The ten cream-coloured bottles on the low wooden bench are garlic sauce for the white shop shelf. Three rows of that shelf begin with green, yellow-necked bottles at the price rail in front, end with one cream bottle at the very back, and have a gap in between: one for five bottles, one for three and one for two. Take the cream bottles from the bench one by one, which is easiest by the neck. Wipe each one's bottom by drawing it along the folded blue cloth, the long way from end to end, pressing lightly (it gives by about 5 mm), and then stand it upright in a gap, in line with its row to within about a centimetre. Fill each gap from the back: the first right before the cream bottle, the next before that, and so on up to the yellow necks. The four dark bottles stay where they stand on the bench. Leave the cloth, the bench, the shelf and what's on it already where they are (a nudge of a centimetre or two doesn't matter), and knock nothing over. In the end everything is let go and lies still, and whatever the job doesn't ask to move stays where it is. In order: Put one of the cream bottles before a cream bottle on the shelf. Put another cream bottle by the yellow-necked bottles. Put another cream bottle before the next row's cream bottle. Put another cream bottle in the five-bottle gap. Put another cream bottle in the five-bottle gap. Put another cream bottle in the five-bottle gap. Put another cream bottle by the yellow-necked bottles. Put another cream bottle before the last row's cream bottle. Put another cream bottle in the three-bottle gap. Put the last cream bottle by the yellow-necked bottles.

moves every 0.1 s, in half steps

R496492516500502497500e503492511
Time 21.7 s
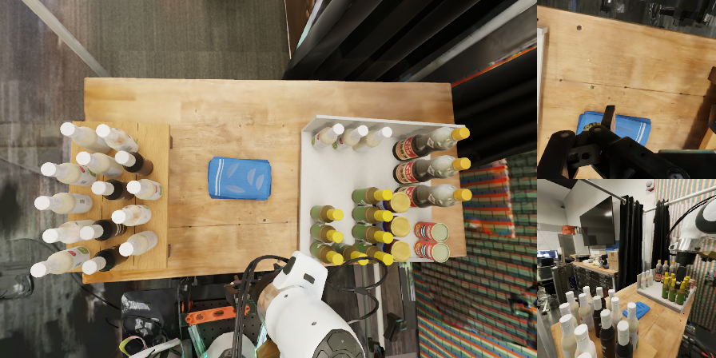C581 R514664216484598506404486478081e509586093

R478472558503504492500e512474544
R444446617507506484500e521448589
R388420683511508477500e520424646
R320412725514506477500e509412697
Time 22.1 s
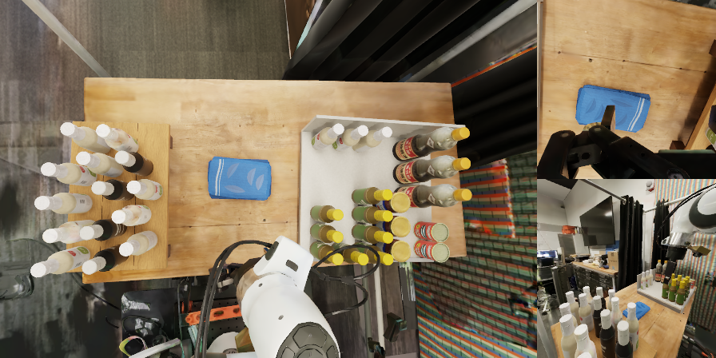C581 R508658226488599512403491479081e511584097

R352440680509504483500e499426673
R308454678510502487500e477434688
R281464665513500493500e458450685
R329472626510500496500e462468641
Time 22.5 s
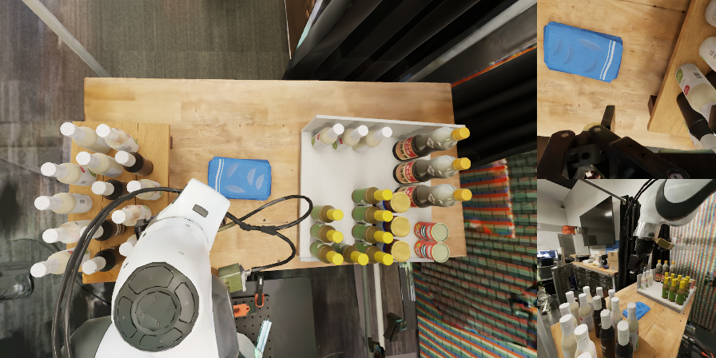C581 R475649252494598521402499479081e510574121

R317476605509500497500e455478631
R361484578507500499500e460488602
R409486559506502500500e471494571
R453490541
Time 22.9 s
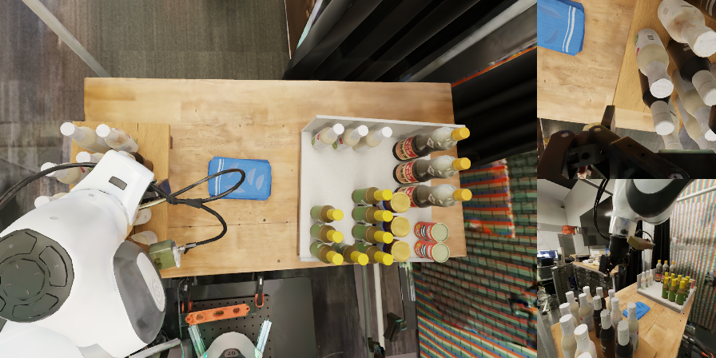C581 R454647261493597524403499477081e506571134

R487492530
R500490523
R501492518
R501494516
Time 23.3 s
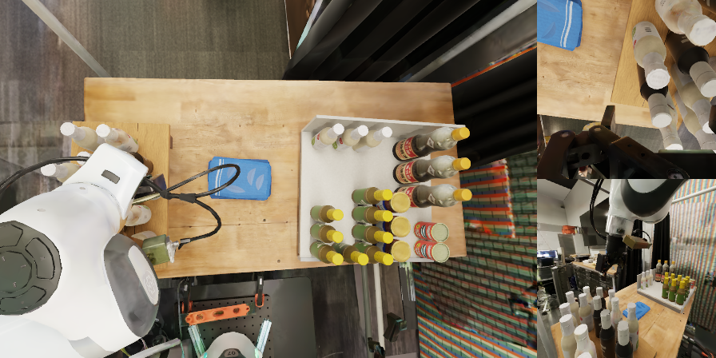C581 R453646263494597525402499478081e505571136

R501498510
R501502507
hold
hold
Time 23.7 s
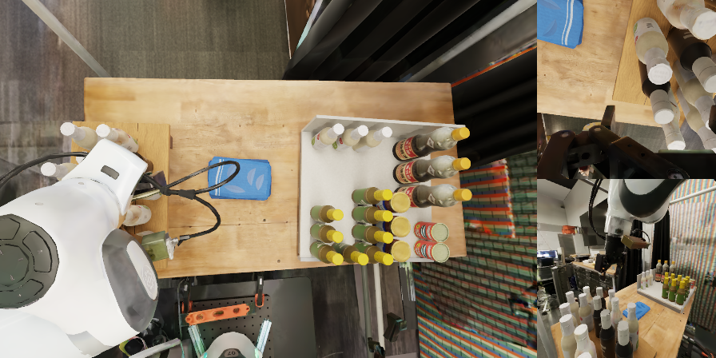C581 R453646265494597525402500479081e504571138

hold
hold
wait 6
R496516493500500500472
R493532490500500500472
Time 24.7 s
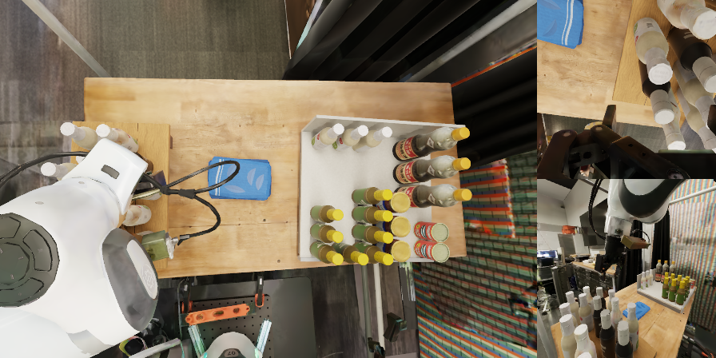C581 R453647265494597525402500479074e504571138

R487556487500500500474
R485578484500500500483
R485590484500500500492
R487594487
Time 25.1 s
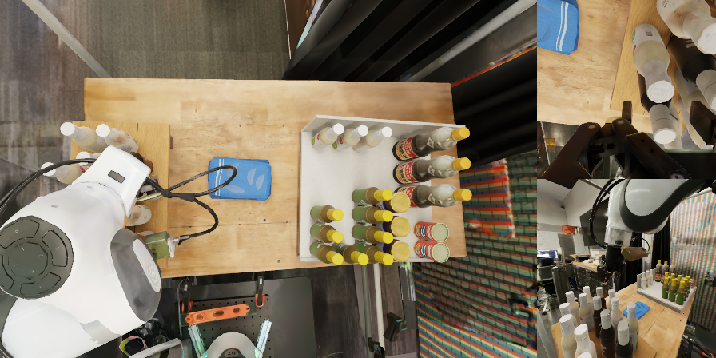C581 R452656264494597525402500479053e504571139

R492584489
R494574491
R494556491
R496544493
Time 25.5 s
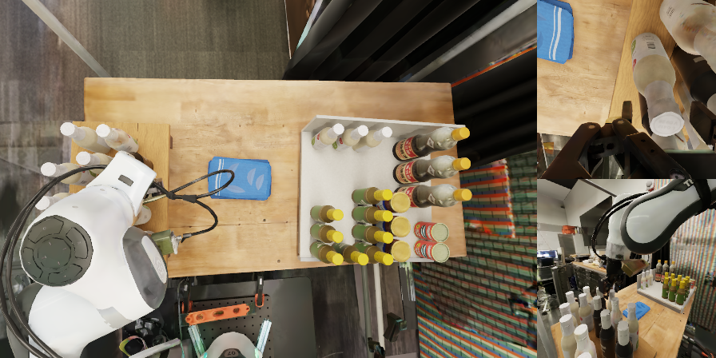C581 R452665263494597524402500479053e502571141

R496528493501500499494
R496518493501500499494
R496512493501500499490
R494510491501500501495
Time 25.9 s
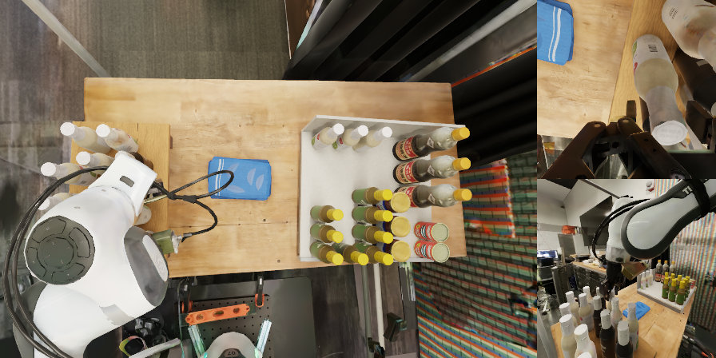C581 R452667263495597525402500479046e502571142

R496510493501500501491
R496510493500500500495
R497506494500500500460
R499502496500500500464
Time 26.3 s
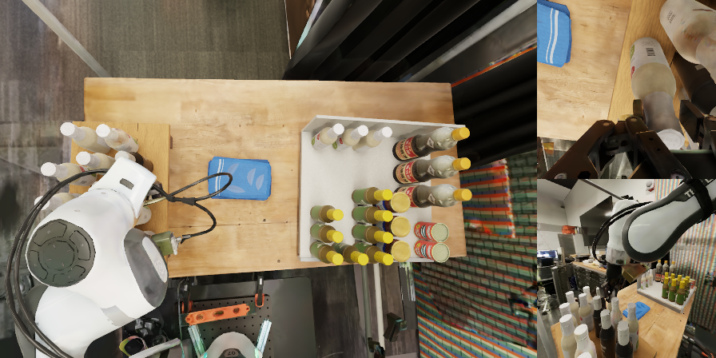C581 R451669263495597525402500479032e502571142

R500500497500500500466
R501500499500500500471
R506486500500500500471
R511472503500500500471
R534464509500502500490
R555456516500506500490
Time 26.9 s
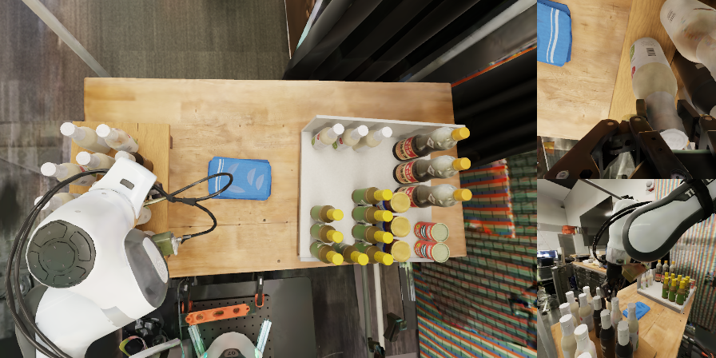C581 R452668263495597525402500480029e502571142

R580462522500512500490
R596470526499516499490
R599490526497516497490
R597508525496518499490
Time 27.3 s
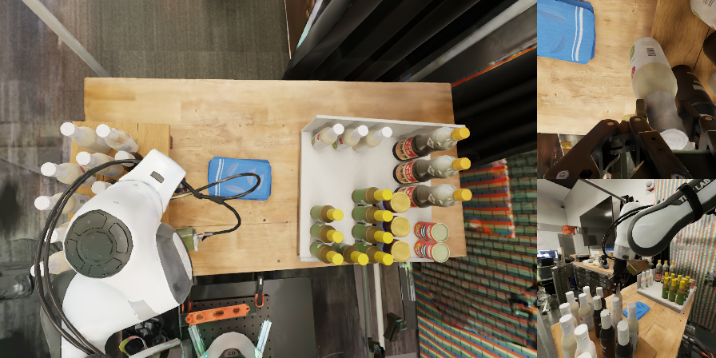C581 R464666267496596527401499488029e504571141

R589526525496518499490
R583540527497518500490
R573554532499520499490
R565558534501520499490
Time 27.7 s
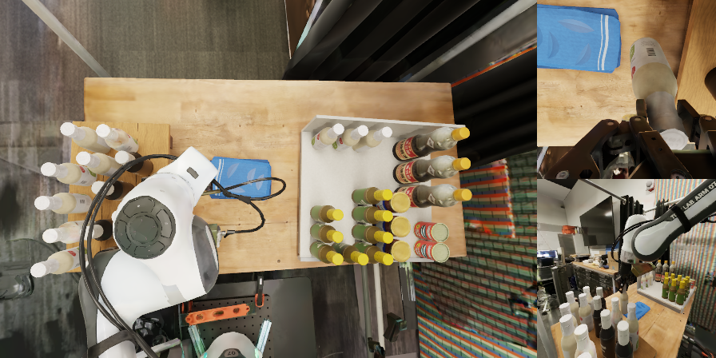C581 R476673269499597525400500498029e504571144

R546544530501514499490
R537540529501510499490
R532532527503506500490
R532530524
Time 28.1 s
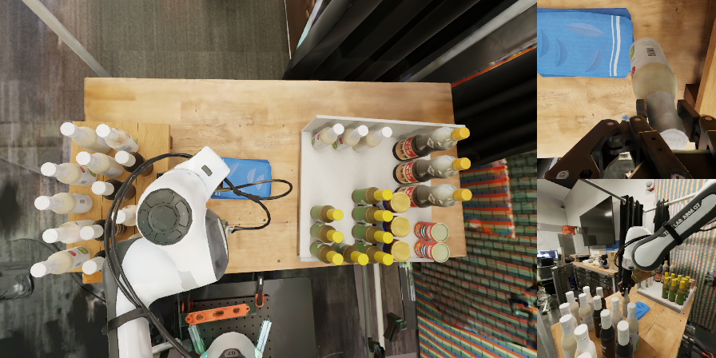C581 R481681272501597525400500503029e503572149

R531526523
R527522519
R521516519
R518512516
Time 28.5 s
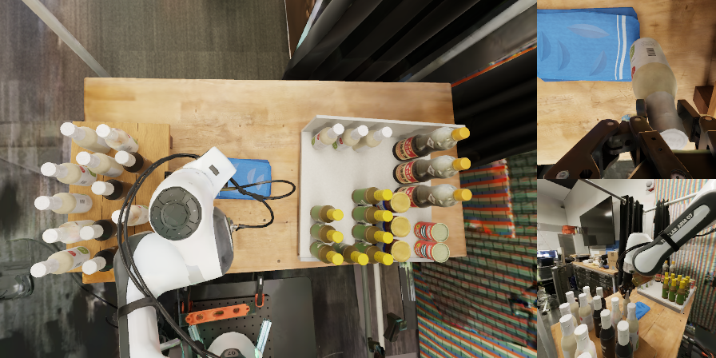C581 R483685273501597525400500505029e502572151

R515510516
R517510514
R518510516
R518508516
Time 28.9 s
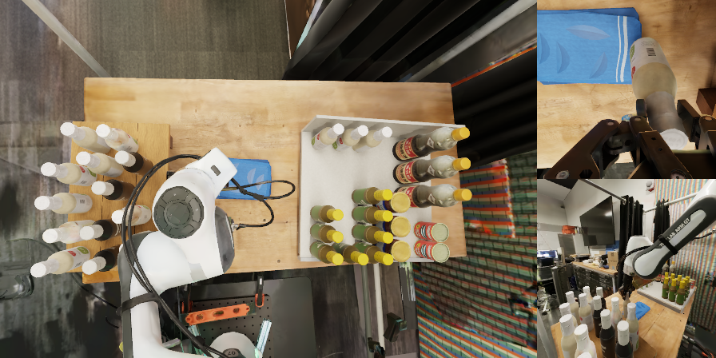C581 R484688273501597525400500505029e502572153

R517502514
R514498514
R513494513
R513492513
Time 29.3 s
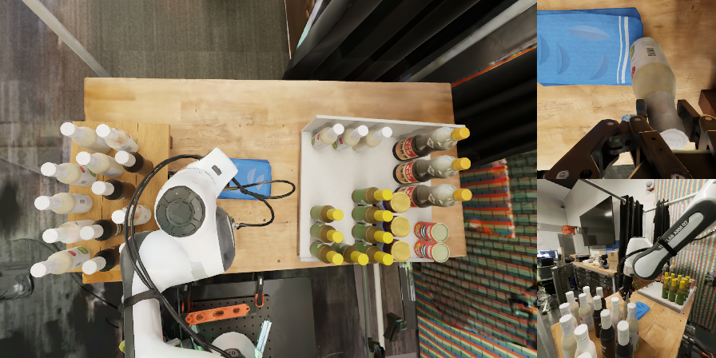C581 R484689273501597525400500506029e502573154

R513492513
R513492513
R511492511
R507492510
